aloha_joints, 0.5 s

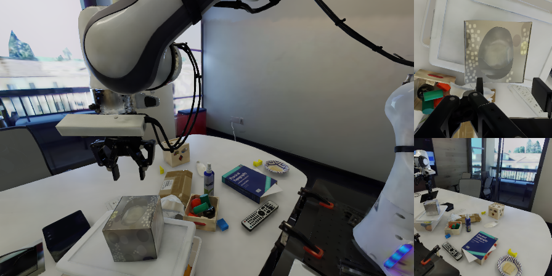R joints 34 23 -1 -106 1 130 76, 539 358 343, 1 2 -100, 70 71 2, 60. Camera 160 495 590, 61 -70 -37, -76 -66 0
[0.602, 0.404, -0.022, -1.843, 0.009, 2.271, 1.328, 0.68]

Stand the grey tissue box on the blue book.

[0.644, 0.545, -0.022, -1.624, -0.018, 2.173, 1.388, 0.69]
